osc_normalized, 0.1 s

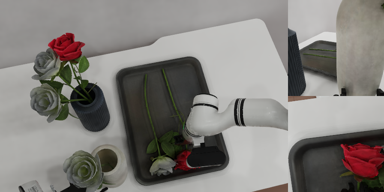R 309 -149 33, 4 -1 -100, 11 99 0, 19. L 248 141 98, 33 -85 -42, -93 -36 0, 60. Camera 97 39 1039, 37 -9 -93, -23 -97 0

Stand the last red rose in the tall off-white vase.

[0.000, 0.000, 0.000, 0.000, 0.000, 0.000, 0.50, 0.000, 0.000, 0.000, 0.000, 0.000, 0.000, -1.00]
